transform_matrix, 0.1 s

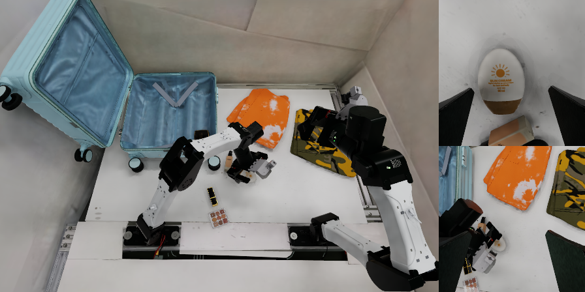R 252 -235 353, 87 16 -46, 1 -95 -31, 95. L 244 -51 43, -33 -35 -88, -78 63 4, 95. Camera -168 52 955, 51 1 -86, 0 -100 0
right matrix: 0.485 0.009 0.875 0.252 -0.266 -0.951 0.157 -0.235 0.833 -0.309 -0.459 0.353; gripper: 0.095
left matrix: -0.539 -0.775 -0.329 0.244 -0.690 0.631 -0.355 -0.051 0.483 0.036 -0.875 0.043; gripper: 0.095

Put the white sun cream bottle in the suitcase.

right matrix: 0.484 0.009 0.875 0.252 -0.266 -0.951 0.157 -0.235 0.834 -0.308 -0.458 0.353
left matrix: -0.534 -0.786 -0.312 0.247 -0.693 0.618 -0.372 -0.057 0.486 0.017 -0.874 0.022
